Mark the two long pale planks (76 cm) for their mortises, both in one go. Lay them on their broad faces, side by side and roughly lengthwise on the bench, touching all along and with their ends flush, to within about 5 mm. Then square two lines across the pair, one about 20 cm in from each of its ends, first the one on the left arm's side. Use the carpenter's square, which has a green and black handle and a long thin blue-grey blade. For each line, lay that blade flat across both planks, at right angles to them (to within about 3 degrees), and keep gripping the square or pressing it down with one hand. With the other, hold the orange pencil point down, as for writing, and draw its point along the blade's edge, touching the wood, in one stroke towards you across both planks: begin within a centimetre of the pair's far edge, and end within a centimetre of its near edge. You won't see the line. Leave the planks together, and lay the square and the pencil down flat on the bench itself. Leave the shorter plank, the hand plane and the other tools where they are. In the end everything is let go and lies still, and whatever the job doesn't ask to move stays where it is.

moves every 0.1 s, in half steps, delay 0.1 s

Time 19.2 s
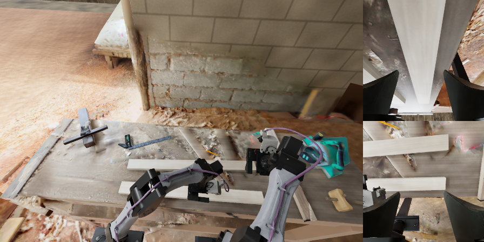C548 R587661329505583555600498494086 L517711319496600499492498400087

L506538496500496500500
L510524505504494494500
L514510507505494492500
L513502509505496492500
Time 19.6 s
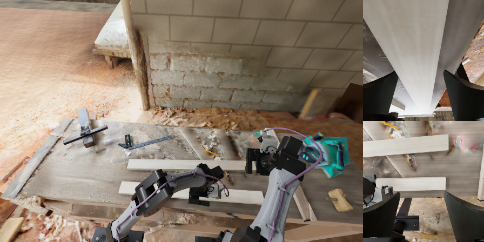C548 R587661329505583555600498494086 L518718319496600499491499400087

L512496507502496494500
L506496502
L502496502
L502496502
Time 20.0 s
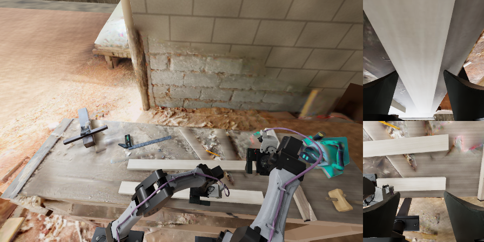C548 R587661329505583555600498494086 L520719319498600500491500400087

L502496502
L502496502
L502496502
L502496502
L502496502
L502496502
L502496502
L502496502
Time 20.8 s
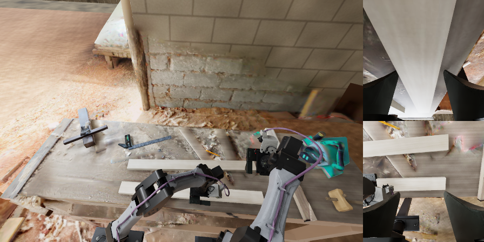C548 R587661329505583555600498494086 L520719319498600500492500400087

L502496502
L502496502
L502496502
L502496500
L504496500
L502496500
L502496502
L502496502
L502496502
L502496500
L502496500
L502496500
L502496502
L502496502502500500460
L502496500502500498460
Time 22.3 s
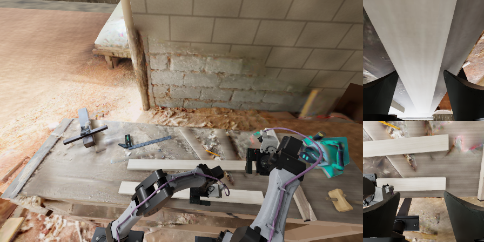C548 R587661329505583555600498494086 L520719319498600500493500400079

L502496502500500498460
L502496500500500500460
L502498498500500500460
L502498498500500498460
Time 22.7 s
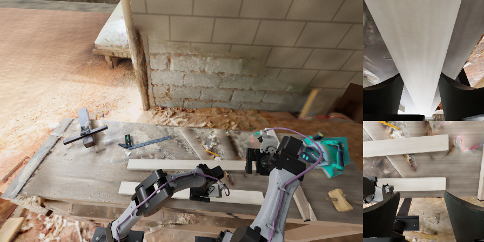C548 R587661329505583555600498494086 L520718320498600501493501400060

L516472507505500490490
L527446514507500482490
L525426512507500484490
L523406512507500484490
L525396524507498484490
L522396535507498486490
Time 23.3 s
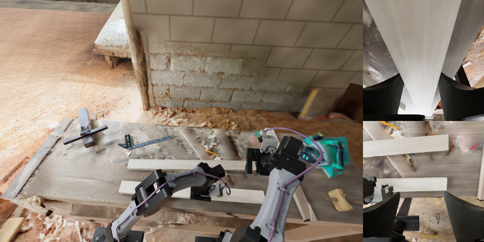C548 R587661329505583555600498494086 L520715320498600501493501400060

L526422564507496488490
L524452590505492490490
L514498591502492496490
L499534574498496504490
